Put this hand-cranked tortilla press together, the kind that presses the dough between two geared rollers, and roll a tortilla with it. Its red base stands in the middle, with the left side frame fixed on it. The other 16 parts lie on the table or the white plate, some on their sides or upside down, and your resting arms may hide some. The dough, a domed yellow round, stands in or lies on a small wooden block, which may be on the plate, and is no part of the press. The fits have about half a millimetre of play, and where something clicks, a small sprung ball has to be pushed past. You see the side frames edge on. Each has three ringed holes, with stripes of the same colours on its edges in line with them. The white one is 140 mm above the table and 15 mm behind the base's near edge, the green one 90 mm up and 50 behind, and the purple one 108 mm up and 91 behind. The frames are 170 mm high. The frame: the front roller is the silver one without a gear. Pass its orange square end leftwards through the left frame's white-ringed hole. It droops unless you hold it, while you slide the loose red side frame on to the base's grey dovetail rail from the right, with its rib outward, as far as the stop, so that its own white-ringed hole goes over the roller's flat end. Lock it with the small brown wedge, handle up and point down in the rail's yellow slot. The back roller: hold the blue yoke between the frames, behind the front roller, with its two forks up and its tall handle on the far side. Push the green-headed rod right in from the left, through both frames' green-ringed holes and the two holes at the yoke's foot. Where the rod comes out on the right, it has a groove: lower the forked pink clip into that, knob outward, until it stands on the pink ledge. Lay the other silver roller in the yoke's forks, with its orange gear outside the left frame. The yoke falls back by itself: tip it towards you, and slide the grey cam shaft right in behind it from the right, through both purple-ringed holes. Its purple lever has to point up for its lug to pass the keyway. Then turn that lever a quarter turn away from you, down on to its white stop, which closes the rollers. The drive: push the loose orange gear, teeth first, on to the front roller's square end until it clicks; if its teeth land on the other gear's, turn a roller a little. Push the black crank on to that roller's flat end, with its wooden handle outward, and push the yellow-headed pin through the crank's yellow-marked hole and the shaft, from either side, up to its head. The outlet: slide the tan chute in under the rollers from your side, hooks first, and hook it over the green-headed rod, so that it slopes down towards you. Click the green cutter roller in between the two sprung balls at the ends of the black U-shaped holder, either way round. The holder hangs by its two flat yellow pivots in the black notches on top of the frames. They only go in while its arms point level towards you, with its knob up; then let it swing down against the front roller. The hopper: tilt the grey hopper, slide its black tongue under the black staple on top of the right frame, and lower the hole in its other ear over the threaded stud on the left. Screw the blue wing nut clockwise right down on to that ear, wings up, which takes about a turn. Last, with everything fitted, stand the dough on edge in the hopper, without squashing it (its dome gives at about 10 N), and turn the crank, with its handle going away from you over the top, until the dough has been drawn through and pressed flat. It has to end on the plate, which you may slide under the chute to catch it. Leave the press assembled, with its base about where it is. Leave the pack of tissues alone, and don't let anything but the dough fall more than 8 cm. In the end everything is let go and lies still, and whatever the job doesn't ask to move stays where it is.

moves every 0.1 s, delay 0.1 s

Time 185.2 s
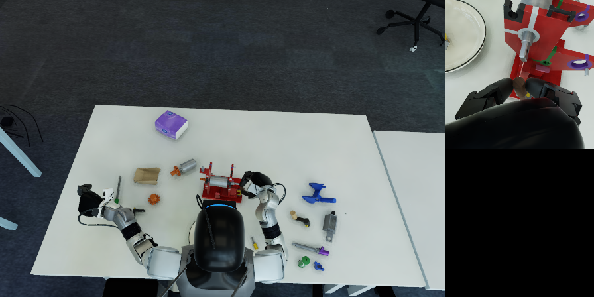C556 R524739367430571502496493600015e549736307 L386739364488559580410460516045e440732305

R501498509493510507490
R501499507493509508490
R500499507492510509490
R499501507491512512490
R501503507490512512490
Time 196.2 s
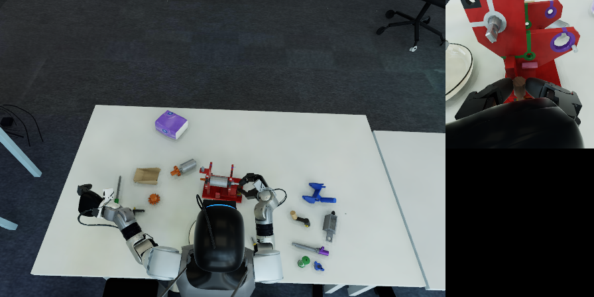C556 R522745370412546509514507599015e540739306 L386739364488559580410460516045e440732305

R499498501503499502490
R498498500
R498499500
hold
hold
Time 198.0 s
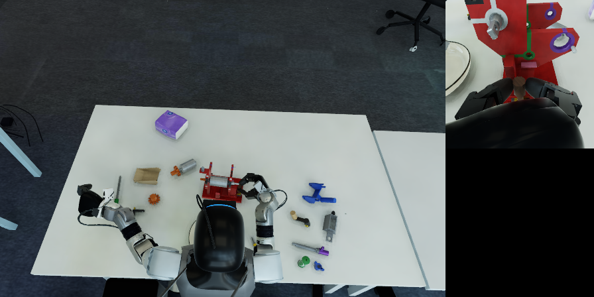C556 R522746371411545510513504599015e540739305 L386739364488559580410460516044e440732305

R500505500
R500505499
R501505499
R500505499
R501505499
R501505499
R501505499
R501505499
R501505499
R501504499
R501504499
R501505499
R501504499
R501504499
R500504499
R500503498500501500490
R500502498501500501490
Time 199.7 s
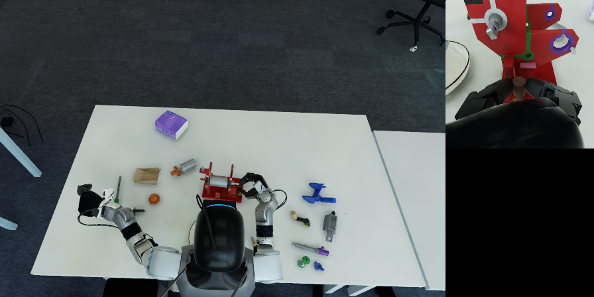C556 R522746371411544510513503599015e539739305 L386739364488559580410460516044e440732305

R499501498502500502490
R500499499502500503490
R499499500502500502490
R498499500
R498500499
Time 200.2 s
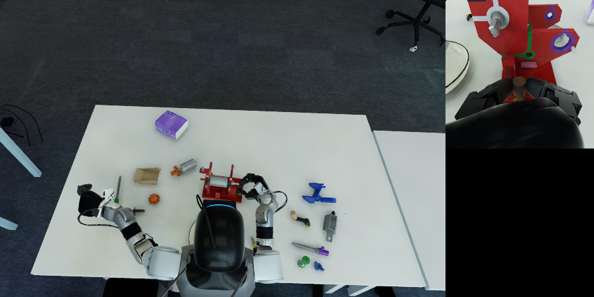C556 R522746371410542512514501599015e539740304 L386739364488559580410460516044e440732305

R499500498
R500500499
hold
R500500500
hold
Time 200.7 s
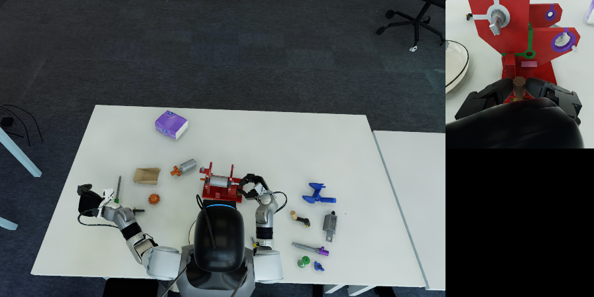C556 R522746371410542512514501599015e539740304 L386739364488559580410460516044e440732305

R499501501
hold
R499500500
R498500499
hold
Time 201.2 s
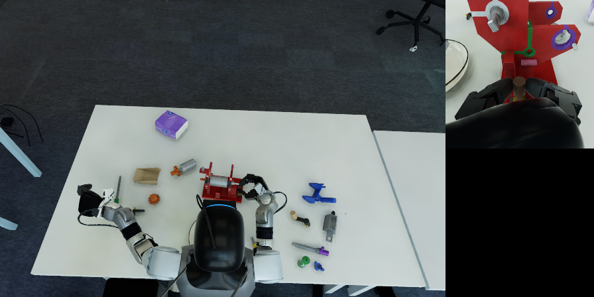C556 R522747371410542512514502599015e539740304 L386739364488559580410460516044e440732305

R499500498
R499499499
hold
hold
hold
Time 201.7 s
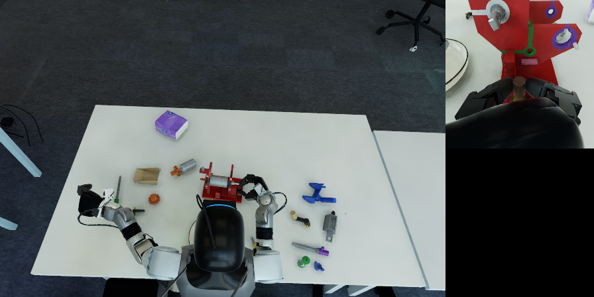C556 R522747370410542512514501599015e539740303 L386739364488559580410460516044e440732305

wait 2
R499500500
R499502500
R499504500
R500506500
R501506500
R501506500
R500506500
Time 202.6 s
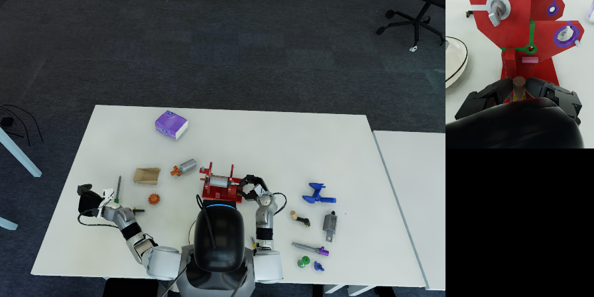C556 R522749370410542512513500599015e539740303 L386739364488559580410460516044e440732305

R500507500499500501490
R500507501
R500507501
R500505500
R500505500
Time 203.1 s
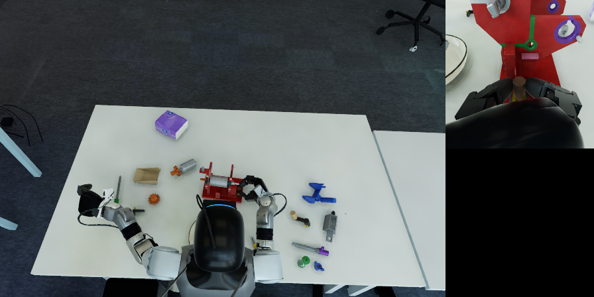C556 R522750371409541511513500599015e539740302 L386739364488559580410460516044e440732305

R501505500
R501505500
R501505500
R501505500
R501505500
R501505500
R501505500
R501504500
R501505500
R501505500
R501505500
R501505500
R501505500
R501503500
R501501500
R501501500498501500527
R501501500499501500527
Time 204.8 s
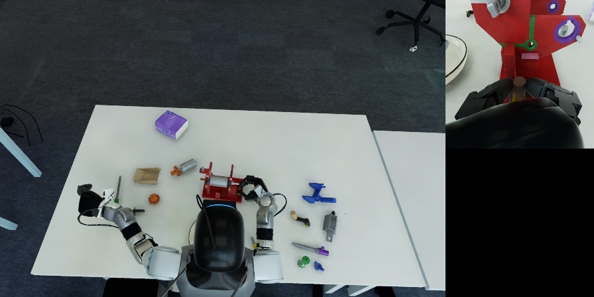C556 R522750371409541512513501599019e539740302 L386739364488559580410460516044e440732305

R500501499499501500520
R500501500500500499514
R500500500500500499510
R500500501500500499508
R500500501500500499506
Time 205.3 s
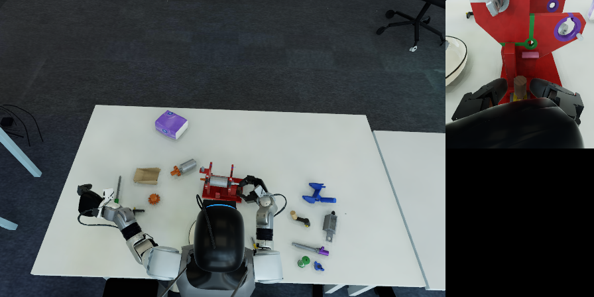C556 R522751370409540512514502599030e539740302 L386739364488559580410460516044e440732305

R501500501500500499506
R500500501500500499505
R500500501500500499505
R500500501500500499505
R500500501500500499505
R500500501500500499505
R507497500501500499505 L499507490493497500500
R513494499501500499505 L497513480486494501500
R524488498501500500505 L495516475481491499500
R533484497 L494516477482489496500
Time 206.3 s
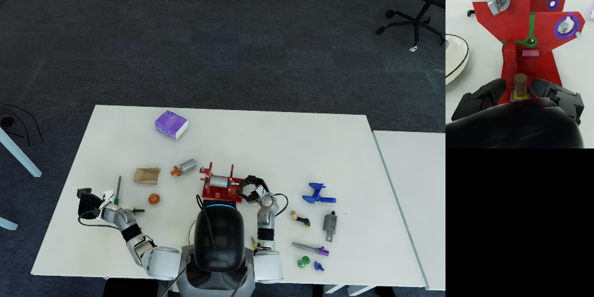C556 R525749370410542511513502599032e541740302 L385742359485569571409462517044e439732304

R537484497498503494513 L493513480483487492500
R537486497496505487513 L493513481484487490500
R538489498494506483511 L494513482485487488500
R541493498494507482508 L496513482486488488500
R534496499495506486507 L497510485489491490500
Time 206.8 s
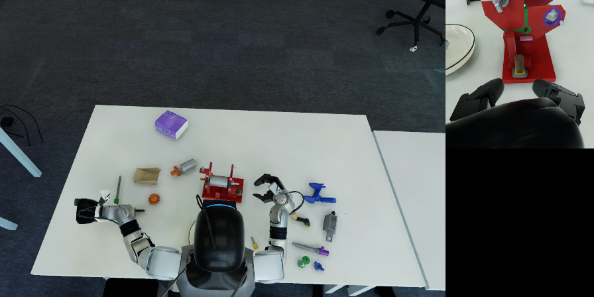C556 R541744368418556512518505598039e551737303 L383747352485585551403478508044e436729307

R536496499495506486506 L498508487490491491500
R539497499495506485505 L499507488490491490500
R540498498495507485505 L499506489491491491500
R541499497495507486505 L501506491491491491500
R544498497495507485505 L503507494490491490500
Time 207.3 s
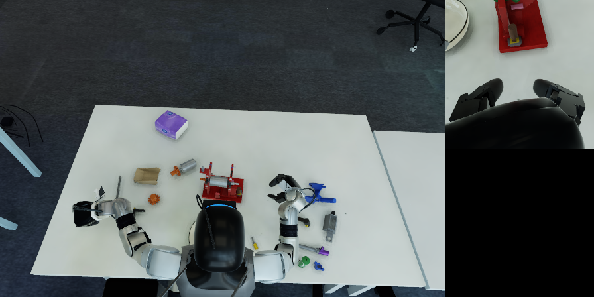C556 R556743366433574511526509596040e559731304 L383749349494592538400494497044e433724311

R543497498496507485500 L503506495490492490500
R544496497496507485500 L501505494493494494500
R546496496496507485500 L500504494496497498500
R545495496496507485500 L500501497
R545494497497507485500
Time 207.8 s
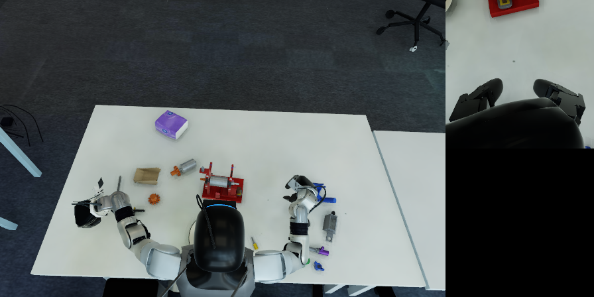C556 R571743365449586508533511594041e565727303 L384750348499595532400501492044e432720314

R548493497497508485500
R550493496497508484500
R549493495496507485500
R550491495497507485500 Le505502504
R550492495497507485500 Le505503504
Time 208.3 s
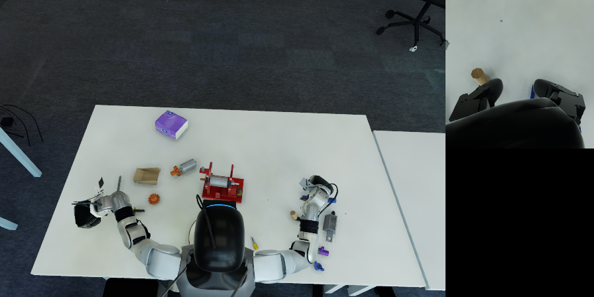C556 R588742363468595505541509591041e569721304 L384750348498595531400501492044e433721315

R538494496498506489500 L498499499
R538493496498506489500 L498499498
R538493496497506488500
R541493495497506487500
R535495494497505489500
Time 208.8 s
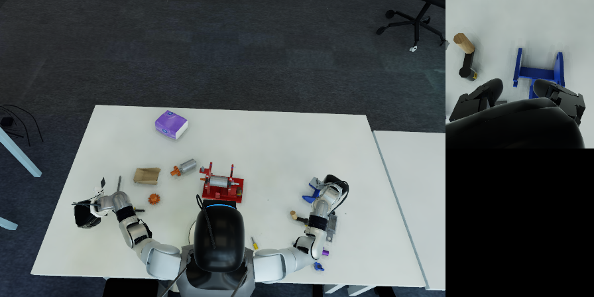C556 R602741362483599502547506588041e572716306 L384750347498595530400500492044e434721315

R528495495498504492500
R523497495499504492500
R521498496499505491500
R519498496499505491500
R518498496498505492500
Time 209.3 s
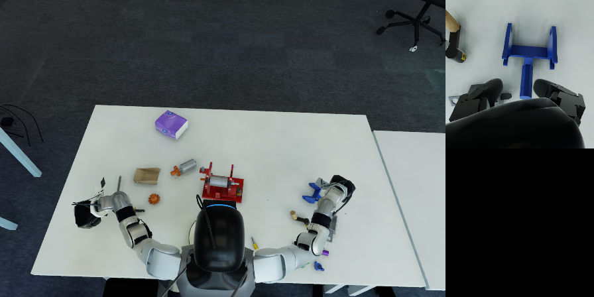C556 R609742362493600499549504587041e572714308 L384750347498595531400500492044e434721315

R516499496499504493500
R515499496499504494500
R515500496499504494500
R513499497499503495500
R510498497499503496500 Le504501504
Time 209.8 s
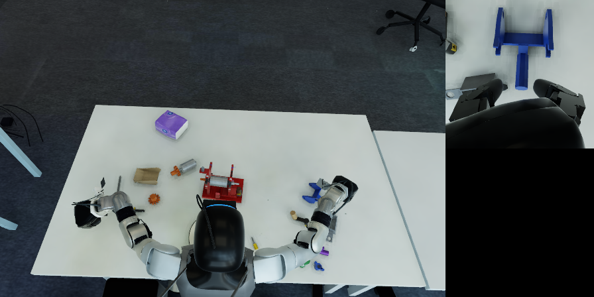C556 R613743361501600496552503585041e571713309 L384750347498595531400500492044e434721315

R507497497500502497500 Le504501504
R506496498
R506495498 L498499499
R506495498
R506495498
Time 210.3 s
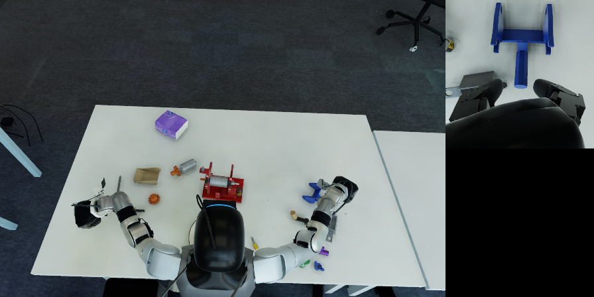C556 R613743361502600495552503585041e571713309 L384751347498595531400500492044e435722316

R506495498
R506495498
R506495498
R505496498
R504497499
R503497499
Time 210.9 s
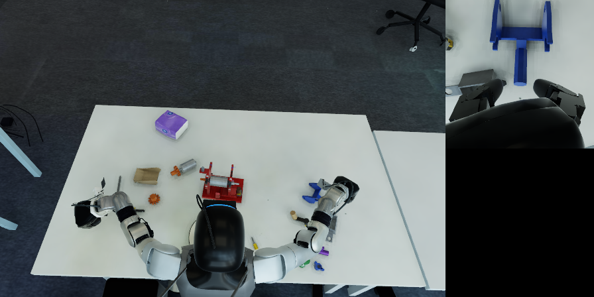C556 R614743361503600496553502585041e571713309 L384751347498595531400500492044e435722316

R502498499
R502498499
R502498499
R502498499
R502498499
R502498499
R501499499
hold
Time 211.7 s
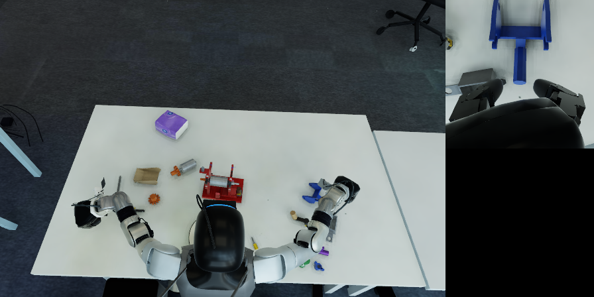C556 R615742361503600496554501584041e571713309 L384750347498595531400500492044e435722316

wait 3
R501508499
R502514498
R502518499
R500517499
R499515499
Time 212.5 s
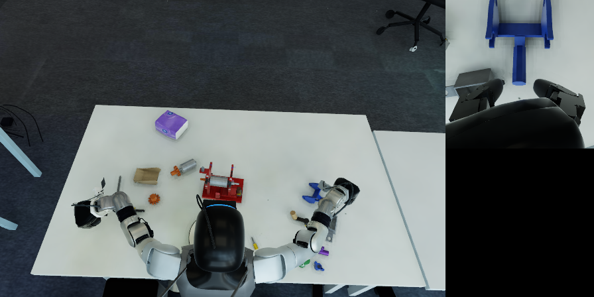C556 R616747360503600496554501584041e571714310 L384750347498595531400500492044e435722316

R499511500
R498511500
R498511500
R498512500
R499511500
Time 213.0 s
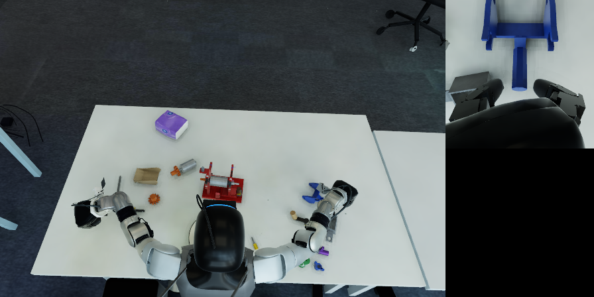C556 R616750360504600497554501584041e570715310 L384750347498595531400500492044e435722316

R499508501
R498505501
R498503501
R497503502
R497503502
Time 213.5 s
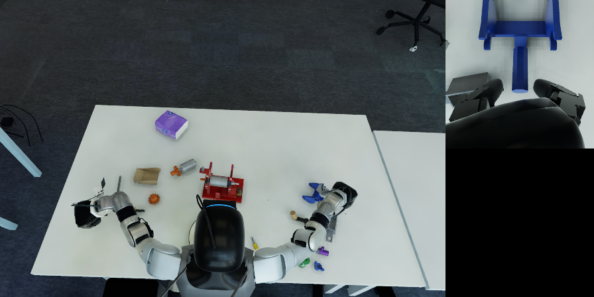C556 R616752360503600496554501584041e570715311 L384750347498595531400500492044e435722316

R497502502
R497502502
R497502502
R497502502
R497502502
R498502501
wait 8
R500500500500501500460
R500500500500501500460
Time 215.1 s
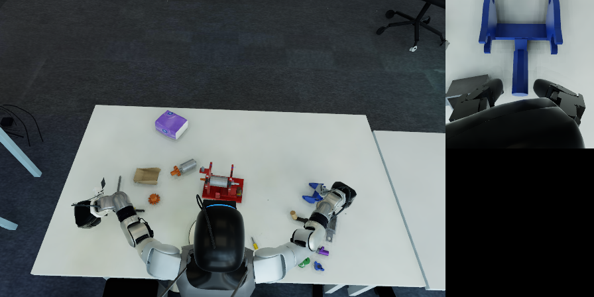C556 R615752360503600496554502584033e570715311 L384750347498595531400500492044e435722316

R500500500500500500471
R500499500500500500486
R500499500500500500486
R501499500500500500486
R501494500
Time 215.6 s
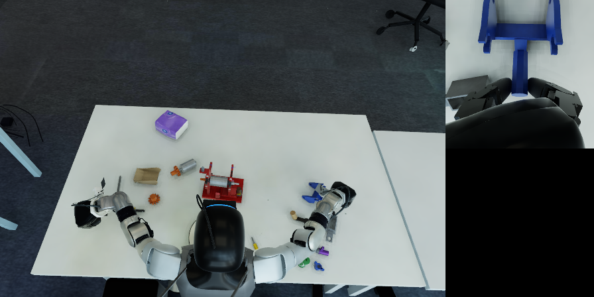C556 R615752360503600496554501584018e570715311 L384750347498595531400500492044e435722316

R501490499
R501479500
R503470499
R503465500
R502465499
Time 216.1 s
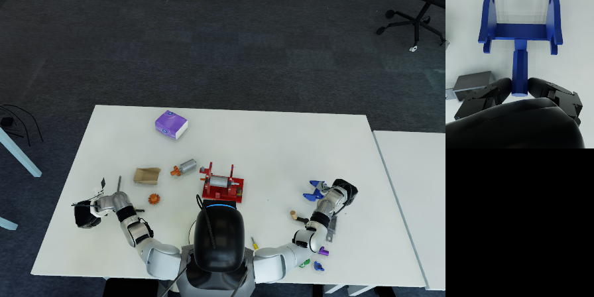C556 R615743360503600495553502585018e571714310 L384750347498595531400500492044e435722316

R501477499
R501485500
R501493500
R502495499
R503495499
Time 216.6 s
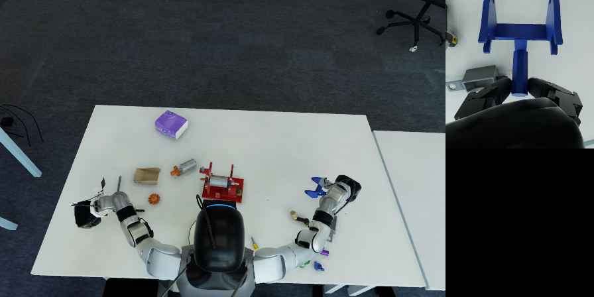C556 R614740360503600495553503585018e572712309 L384750347498595531400500492044e435722316

R503495499
R503496499
R503496499
R503496499
R503496499
R503496499
R503497498
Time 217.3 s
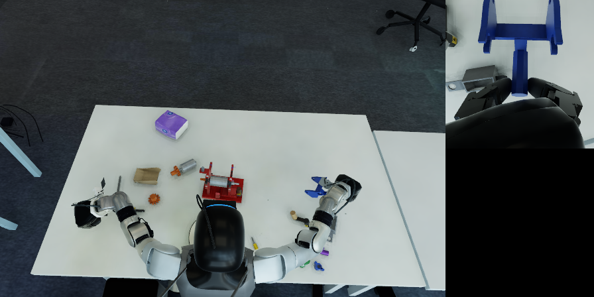C556 R615739360503600496553502585018e572712309 L384750347498595531400500492044e435722316

R502498498
R501499499
hold
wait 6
R489495504503493498490
R477491508506485497490
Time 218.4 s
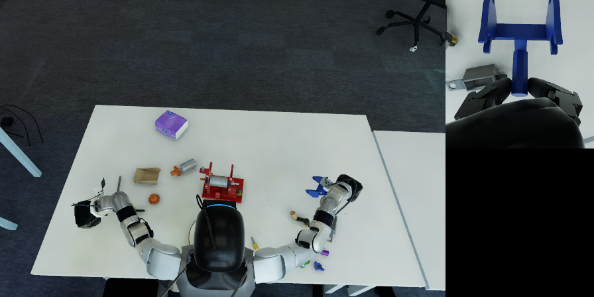C556 R615739360504600496553501585018e572712308 L384750347498595531400500492044e435722316

R465484513509479496490
R460479517510478497490
R471482513508484498490
R472483512507486498490
R469483511507485498490
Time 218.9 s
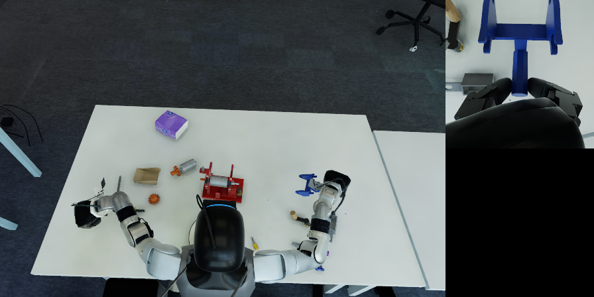C556 R603733364511599507529490595018e574716302 L384750347498595531400500492044e435722316

R471484511507486498490
R469484512506486498490
R468483512506485498490
R468484512506486498490
R467483513506485498490
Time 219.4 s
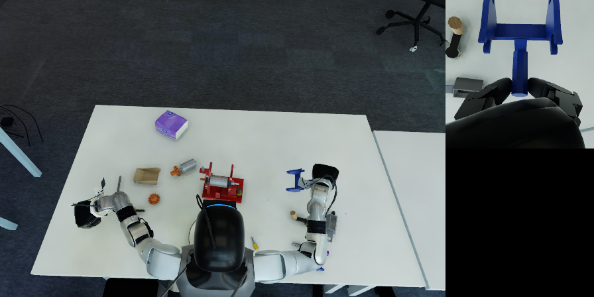C556 R590725369515597518507481598018e573716302 L384750347498595531400500492044e435722316

R465481514506485497490
R466482514505485497490
R466483514505485497490
R466483515505485496490
R466483515505486496490
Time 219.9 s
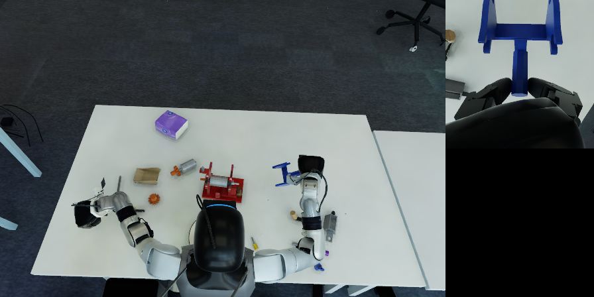C556 R577716376517594529485473595018e572715306 L384750347498595531400500492044e435722316

R466483515505486496490
R465483516504486496490
R467484516504486495490
R468485517504486494490
R468487517504486494490
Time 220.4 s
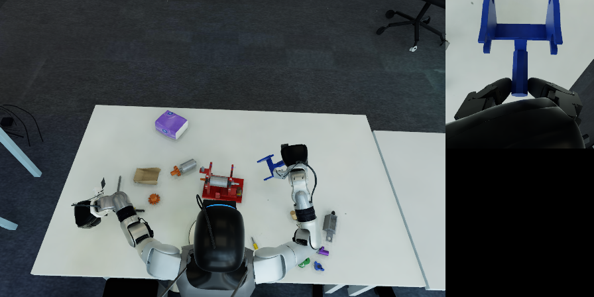C556 R562708382517590539462469587018e570712313 L384750347498595531400500492044e435722316

R468487517504487494490
R467488517504486494490
R466488518503486493490
R468490517503487494490
R467491516502486493490
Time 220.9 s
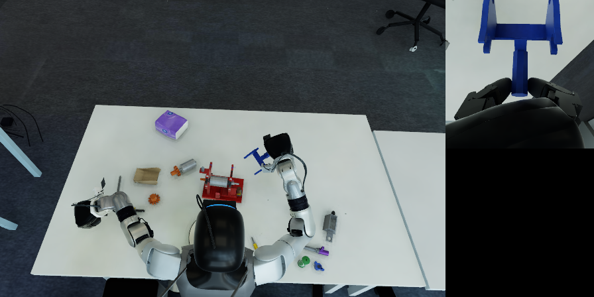C556 R548701390518586548442470576018e565708321 L384750347498595531400500492044e435722316

R464492516502485493490
R467493515502486494490
R466495514502486493490
R463496514502485492490
R465497511501487493490
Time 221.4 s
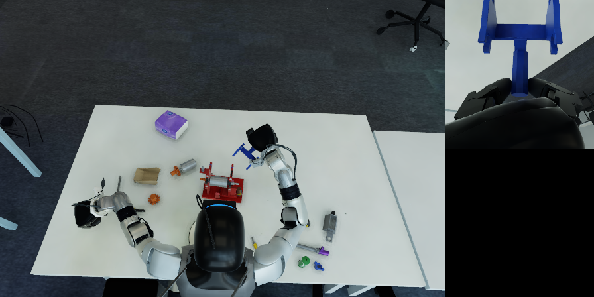C556 R534698396518582555424476560018e559703327 L384750347498595531400500492044e435722316

R465498509501486493490
R462500508501485491490
R466499507501487493490
R465505504499486492490
R464505503499485492490
